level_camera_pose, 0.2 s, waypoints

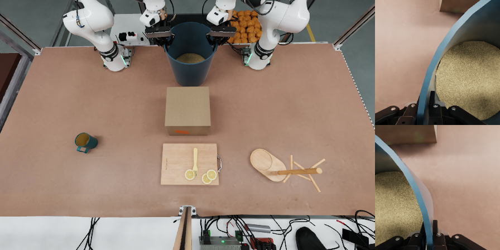R -138 690 716, 7 99 -12, -100 7 0, 11. L 143 691 716, -8 99 -11, -100 -8 0, 11. Camera 938, -2 94 34, 100 2 0
R466673429507599488400507500011 L536673429492599489400492500011

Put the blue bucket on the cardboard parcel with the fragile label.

R467664427509598484400509500000 L535664427491598483400491500000
